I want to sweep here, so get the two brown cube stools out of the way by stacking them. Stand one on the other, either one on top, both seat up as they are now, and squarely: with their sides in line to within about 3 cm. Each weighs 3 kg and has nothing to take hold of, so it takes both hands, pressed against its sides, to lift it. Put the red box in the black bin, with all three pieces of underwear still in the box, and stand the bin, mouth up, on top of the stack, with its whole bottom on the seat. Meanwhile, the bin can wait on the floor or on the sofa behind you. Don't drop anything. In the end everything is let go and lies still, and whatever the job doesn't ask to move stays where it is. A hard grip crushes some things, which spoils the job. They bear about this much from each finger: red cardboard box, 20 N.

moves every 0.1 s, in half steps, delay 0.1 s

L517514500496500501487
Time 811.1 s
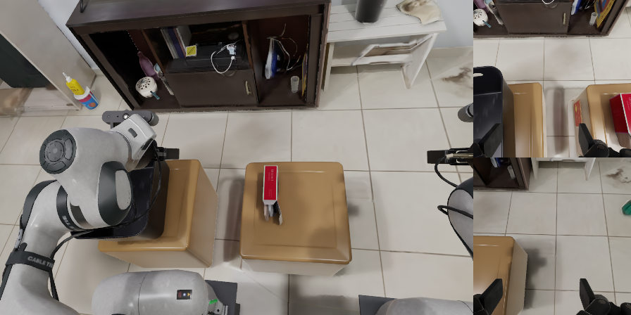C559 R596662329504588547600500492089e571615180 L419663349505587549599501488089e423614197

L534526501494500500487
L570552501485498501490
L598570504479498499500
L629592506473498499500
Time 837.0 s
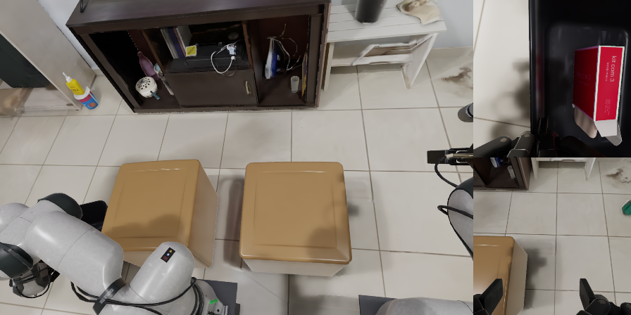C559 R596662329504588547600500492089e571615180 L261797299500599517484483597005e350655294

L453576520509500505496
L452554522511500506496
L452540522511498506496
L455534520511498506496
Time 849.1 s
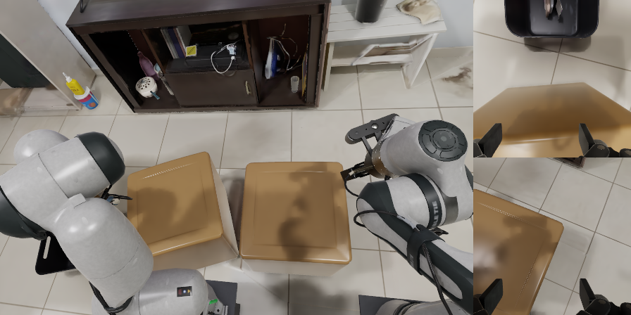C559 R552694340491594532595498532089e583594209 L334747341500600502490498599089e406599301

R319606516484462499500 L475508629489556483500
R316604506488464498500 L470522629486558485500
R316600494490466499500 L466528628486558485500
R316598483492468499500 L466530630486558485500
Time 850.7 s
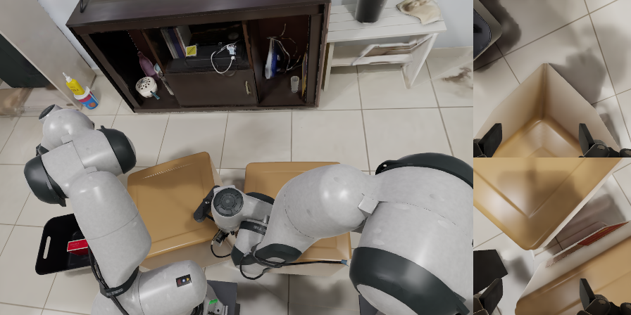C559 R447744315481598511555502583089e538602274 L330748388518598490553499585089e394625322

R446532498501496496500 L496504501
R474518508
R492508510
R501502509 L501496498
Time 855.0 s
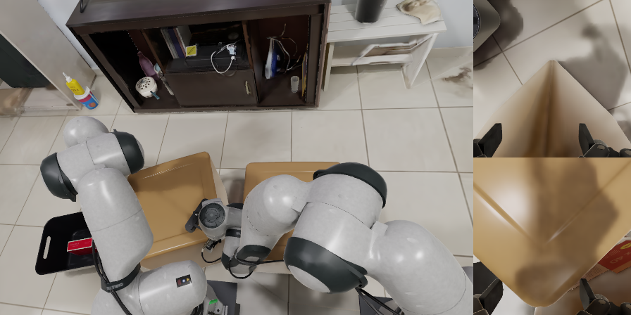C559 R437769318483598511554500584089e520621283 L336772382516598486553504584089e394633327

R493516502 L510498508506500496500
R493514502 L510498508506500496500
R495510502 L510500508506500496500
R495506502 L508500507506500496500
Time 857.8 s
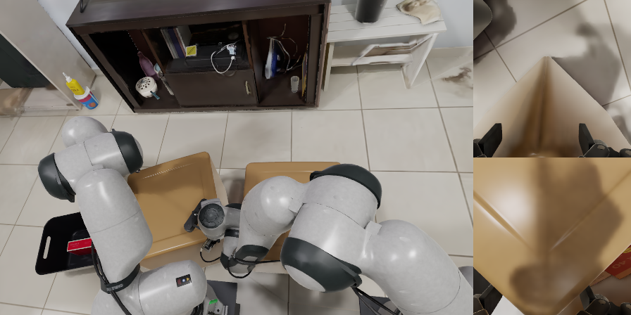C559 R435771319482598511554500584089e519623283 L339772382519598489553499584089e394631326

R441452535506498513500 L539482480493500491500
R434446538507498515500 L542482476493500489500
R424442543509498518500 L550488471491500489500
R415436549510498520500 L560490466488500485500
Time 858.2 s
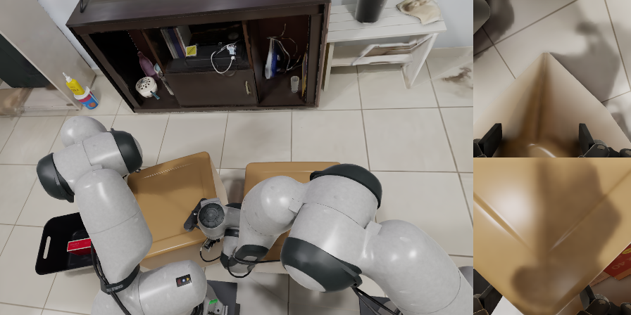C559 R435770319482598512554500584089e519623283 L340771382520597488554499584089e394630326

R410432553511498523500 L568490462486498485500
R402428557511498523500 L574490458487498483500
R402428557511498523500 L574490456487498483500
R402428557510498525500 L576490457485498482500
R402428557510498525476 L576490457485498482476
R402428557510498525476 L576490457485498482476
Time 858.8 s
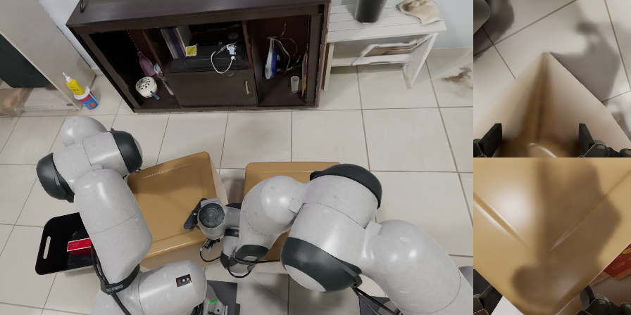C559 R435770319482598512554500584089e519623283 L340771382520597488554499584089e394630326

R402428557510498525476 L576490457485498482476
R402428557510498525490 L576490457485498482490
R402428557510498525490 L576490457485498482490
R402428557510498525490 L576490457485498482490
R402428557510498525490 L576490457485498482490
R402428557510498525490 L576490457485498482490
R402428557510498525490 L576490457485498482490
R402428557510498525490 L576490457485498482490
R402428557510498525490 L576490457485498482490
R402428557510498525490 L576490457485498482490
R402428557510498525490 L576490457485498482490
R402428557510498525490 L576490457485498482490
R402428557510498525490 L576490457485498482490
R402428557510498525490 L576490457485498482490
R402428557510498525490 L576490457485498482490
R392410562514498528490 L591480451486498480490
R384390568515498531490 L607470446484498480490
R378370572517498531490 L616458441484498478490
R373352574516496533490 L626444436483498475490
R375336575516496533490 L627428434481498474490
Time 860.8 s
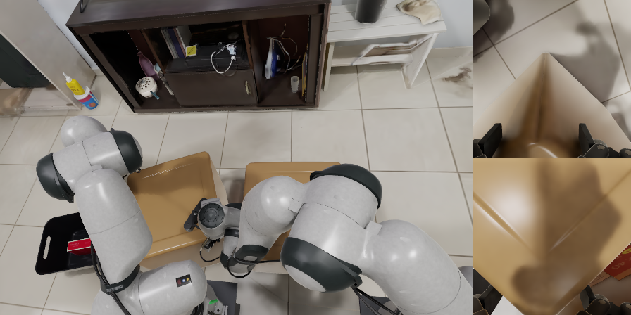C559 R435770319482598512554500584089e519623283 L340771382520597489554499584089e395630326

R379322575516496533490 L627414432479498474490
R379304575516496533490 L626398429479498474490
R383292574515496535490 L625386427478498473490
R384278578515494535490 L622370430478496473490
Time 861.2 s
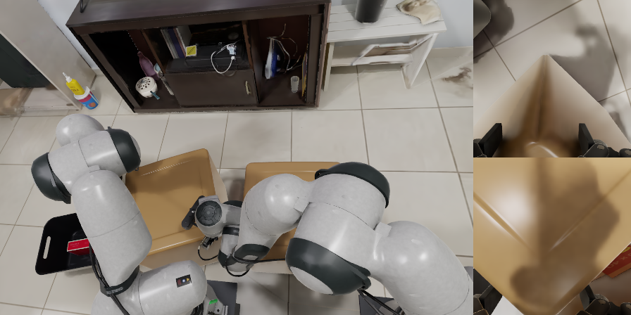C559 R435763320482598513554499584089e522618282 L341763383519598491554498584089e396625323

R386268583515492535490 L618360433476496473490
R386258596516490533490 L612348439476492473490
R386252604516488533490 L607342446476490473490
R385250613516484533490 L604336451475488474490
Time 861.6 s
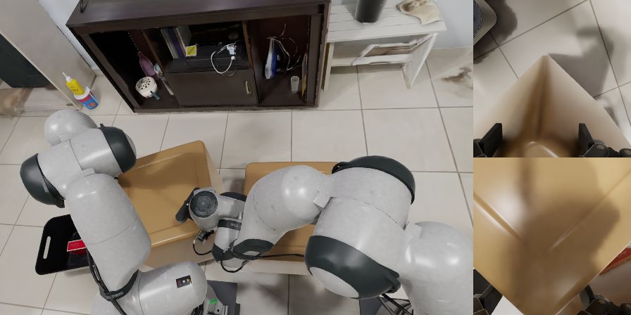C559 R435750322482597513553499585089e529611280 L340750384519598491553497585089e397619319

R385248617515482535490 L602332457475488474490
R384250623515480535490 L600330463477486475490
R382252626515480535490 L597328466477484475490
R380252626514478534490 L595326469478484473490
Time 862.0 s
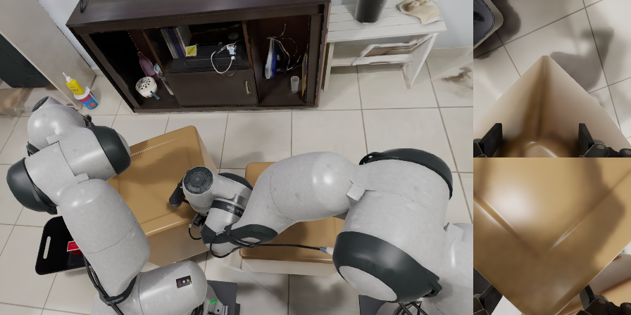C559 R436729332481597512548498588089e538604279 L337730387520598493547497588089e398612314

R379254623513476536490 L595326471478482473490
R378256621513476536490 L596324472478482473490
R375260616512476538490 L598322473479482474490
R374262609510476537490 L598320473479482474490
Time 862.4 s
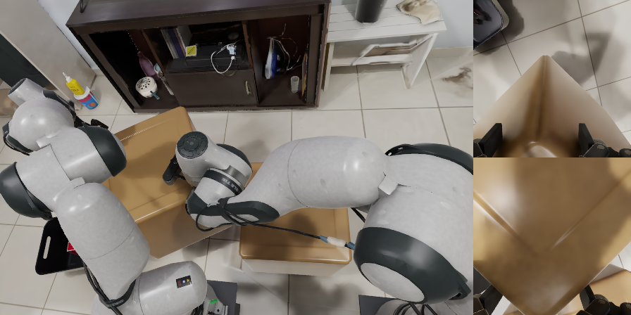C559 R437710343481598511541498591089e543601278 L334711390521598495540496591089e398609311

R372266602510474539490 L601318471479482474490
R370268595508474539490 L603316466479482474490
R368270588507474541490 L605314464482482473490
R368274577507474541490 L609314461482482473490
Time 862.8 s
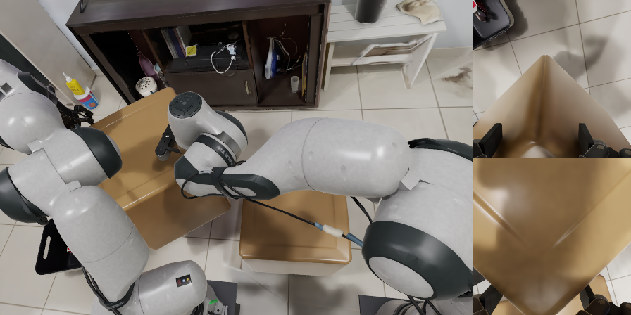C559 R438692353481598509533498594089e546600279 L332693392522598497532496595089e398607308

R366278568506474542490 L612314458483484475490
R367286560504474544490 L615316455483484475490
R368292552504474544490 L618318454483484475490
R371302542504474544490 L623326451483486475490
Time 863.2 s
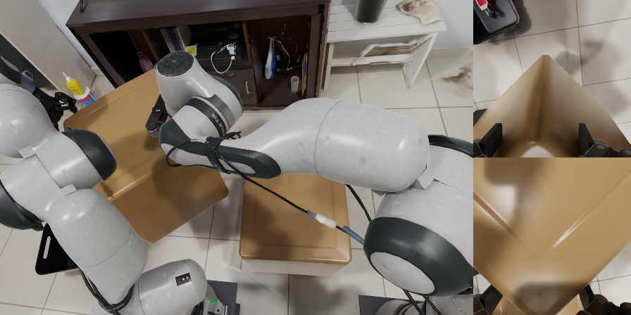C559 R439675359481598508526497596089e546600280 L330677390522597498526496596089e397606305

R374310535504476544490 L627332451485486476490
R384322523504478544490 L640346451485488476490
R395330515502478543490 L651356449484490478490
R412350503502480543490 L670376449485492476490
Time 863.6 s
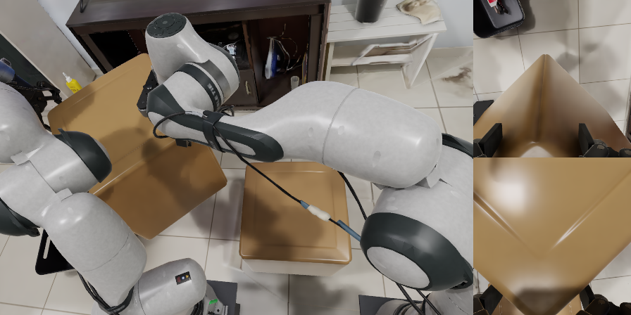C559 R442658363481598507520497598089e546601281 L331660387523597500519495598089e397603302

R424366495503482541490 L685390448485494476490
R438382489505484542490 L703408452487496476490
R450390485507486541490 L718422451490498475490
R465400479509488541490 L733434449490500475490
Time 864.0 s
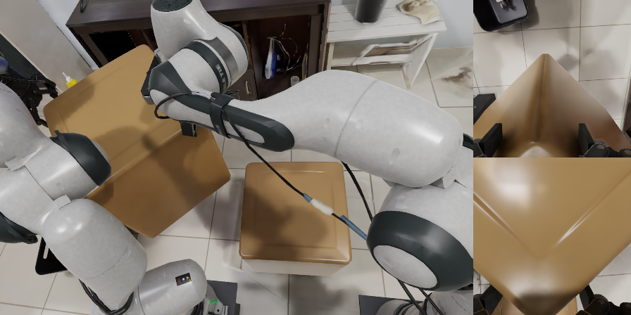C559 R448653364481598505517498598089e549599280 L336653385522597500517497599089e400600298

R474406476511490542490 L745444447491502476490
R481412476512490540490 L751450447493502477490
R484414478513490541490 L754452446493502478490
R487416476513492541490 L753454448495502479490
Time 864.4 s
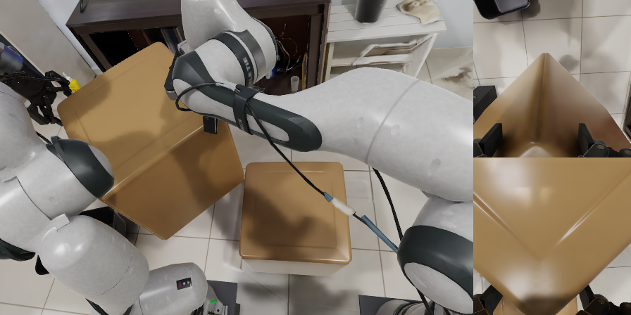C559 R465651363482598504517499599089e557593271 L353652383523597499516498599089e407593289

R485416476513492541490 L753452448494502481490
R485416471516494539490 L749452453496504482490
R483416469516496539490 L748452457496506482490
R481418464517500538490 L746452462495510484490
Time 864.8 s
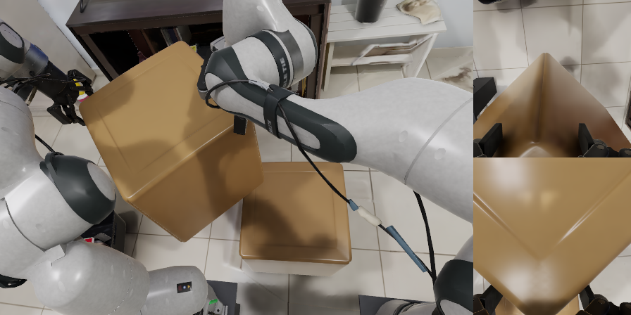C559 R480651360482598504518499598089e562588260 L369652381523597498517498598089e412589280

R479420457517504538490 L745454466495514484490
R477422450517508538490 L743456470495518484490
R475424443519512538490 L743458470495522484490
R474424436519518536490 L742460467495526484490
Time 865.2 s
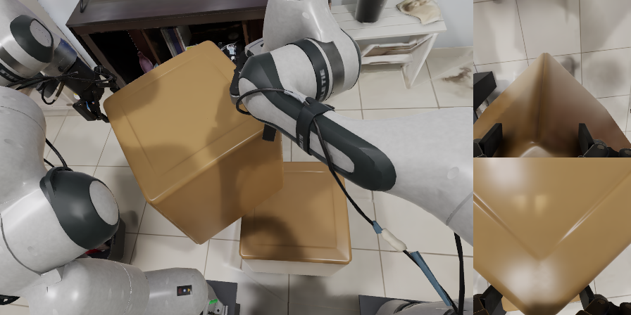C559 R497652353483598505525500597089e567586244 L388653382523597496524498597089e416587274

R471424431521522537490 L743462465495530484490
R469424426521524537490 L742464461493534483490
R467424423523528538490 L741466458493536483490
R467424425524528536490 L741468452493538485490
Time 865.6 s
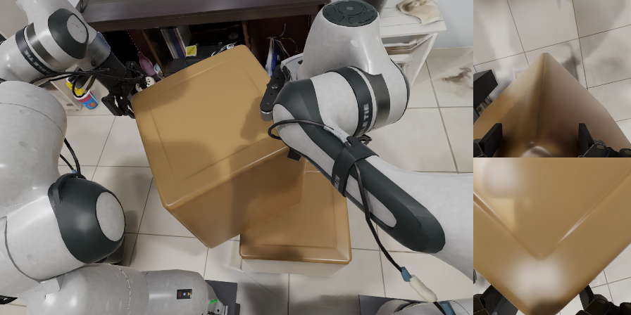C559 R512654340483598507538500592089e570588224 L408654384522597493537498593089e419587273

R468422428526530534490 L740468448493538485490
R470420433527530533490 L740468441491538484490
R472418435527530533490 L738468436489538483490
R473416444527528531490 L735468431488536485490
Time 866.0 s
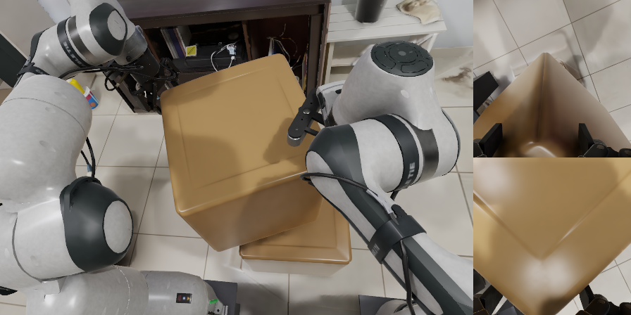C559 R525658322484598511555500583089e574598201 L431657385519598490554498584089e422587274

R475416451529528531490 L731470425486536485490
R473416461530526529490 L722472422486534485490
R473418469531526528490 L713474417484532486490
R468418483531522528490 L700476412484530486490
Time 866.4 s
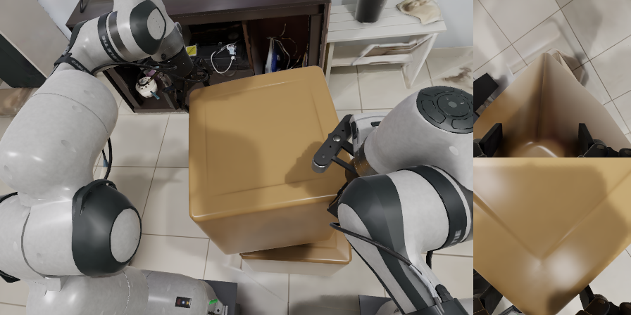C559 R535661307485598514567500574089e577611184 L452659384517598487567499574089e425587275

R467418493531520526490 L686476410484528486490
R461420508534516524490 L669476408484524486490
R457420519534514524490 L657478408484520486490
R451420532534510524490 L640478409484516486490
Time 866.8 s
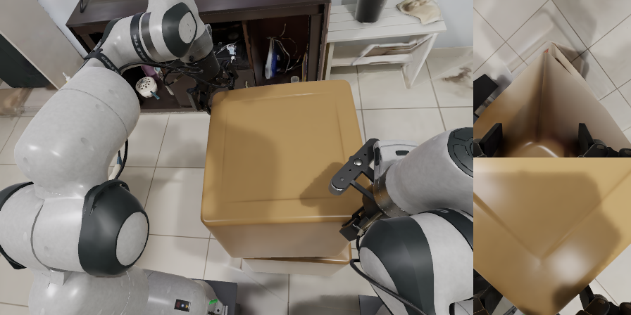C559 R540664297486598515575500567089e578623174 L465663383515598485574499567089e427588277

R446420541533508522490 L626480406483514488490
R440418551533504522490 L610480407483510488490
R435418558535502523490 L600480406483508488490
R431416565535500523490 L591480407483506488490
